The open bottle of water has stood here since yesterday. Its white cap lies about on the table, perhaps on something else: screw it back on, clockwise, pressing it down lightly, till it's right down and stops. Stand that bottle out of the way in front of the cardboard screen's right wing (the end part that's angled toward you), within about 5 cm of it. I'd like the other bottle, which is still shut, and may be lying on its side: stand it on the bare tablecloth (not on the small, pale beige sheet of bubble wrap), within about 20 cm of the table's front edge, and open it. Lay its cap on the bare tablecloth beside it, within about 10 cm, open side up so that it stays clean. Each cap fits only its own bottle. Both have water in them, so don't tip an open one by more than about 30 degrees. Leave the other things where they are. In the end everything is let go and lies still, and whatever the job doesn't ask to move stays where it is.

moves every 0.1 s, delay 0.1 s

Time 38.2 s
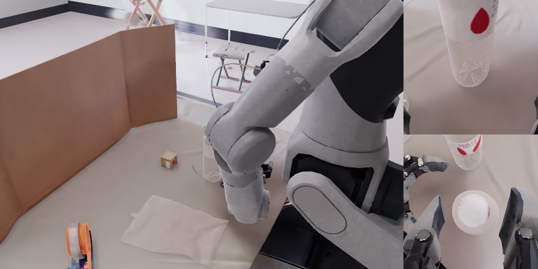C532 R537630501424565490487500599055e643592556 L539667488516514598599500484125e517586395

R453482483499506501508 L501500511
R448499481499506501500 L502500521
R449513483500507501500e456527462 L502500528
R460522487500505500494e471521465 L502499530501500500491
R469524491499503499494 L502499528501500500491
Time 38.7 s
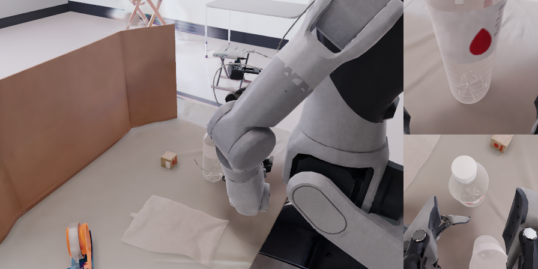C532 R514629493422563498497500600061e624604544 L541667498516514598599500484123e518588400

R477521499500502499495 L502500525500500500491
R482516500 L502499523500500500495
R487511501 L501499517
R491508501 L500500512
R495503501 L499501506
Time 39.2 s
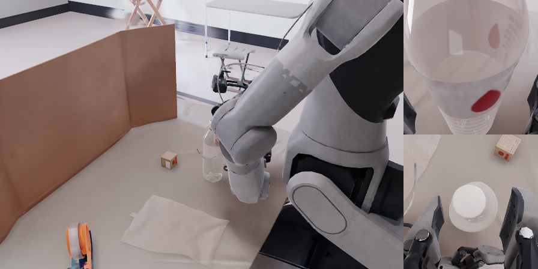C532 R506637492423564499499500600056e618606538 L543667508516514598599500484114e520590407

R498501500 L498500502
hold
hold
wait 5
R500500501500500500460 L500500500500500500460
R500500501500500500460 L500500500500500500460
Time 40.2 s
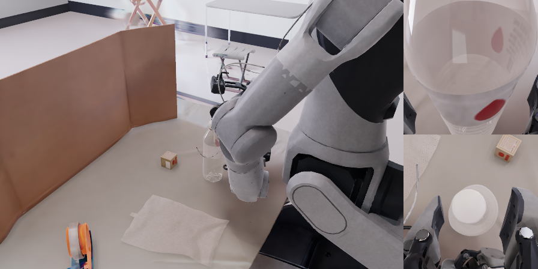C532 R505637492423564499499500600044e618607537 L542667508516514598599500484102e520590407

R500500500500500500460 L500500500500500500460
R500500500500500500469 L500500500500500500460
R500500501500500500469 L500500500500500500460
R500500501500500500469 L500500500500500500460
L500500500500500500460
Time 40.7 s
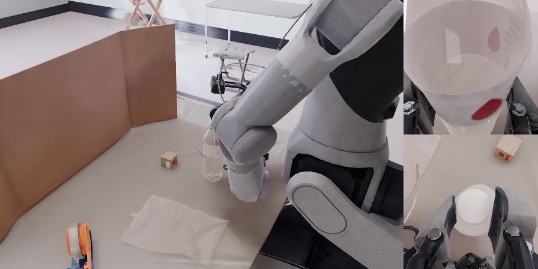C532 R505637492423564499499500600031e618607537 L542667508516514598599500484069e520590407

L500500500500500500460
R499496500
R499492500
R494485507500501500490
R488480513500503501490
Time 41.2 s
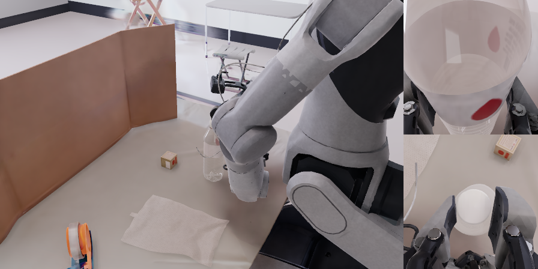C532 R506637493425566499499500600031e617606538 L542667508516514598599500484069e520590407

R478480529500506503490
R474485539500508503490
R471492549501510502490
R469493551500510502490
R468494552500510502490
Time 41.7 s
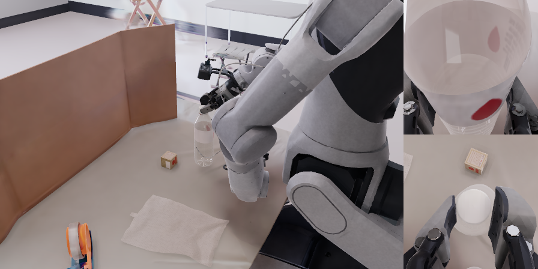C532 R494633512425565509513500599031e611604540 L542667508516514598599500484069e520590407

R468494553500511501490e482497497
R469494553500511501490e480496495
R469494552500511502490
R469494553501511502490
R469493552501510501490
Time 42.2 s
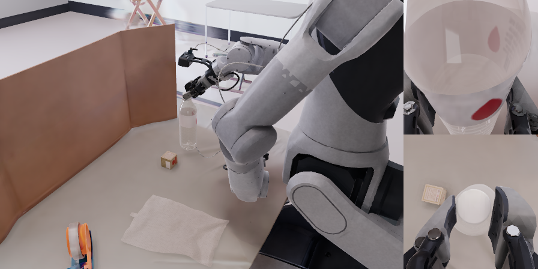C532 R479633538428565524531500595031e601601539 L542667508516514598599500484069e520590407

R469493552500510501490
R469493553500510501490
R470494552500510501490
R470493552501511501490
R472496547501509501490
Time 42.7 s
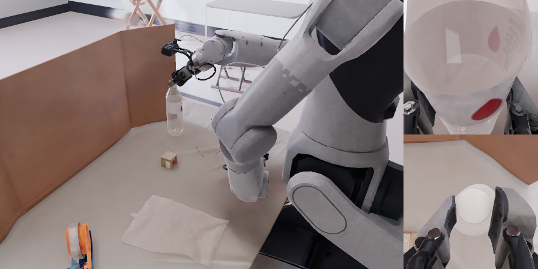C532 R465633564433565536547500588031e587592539 L542667508516514598599500484069e520590407

R475498541500507501490
R482503530500504501490
R487506522
R492508511
R495506505
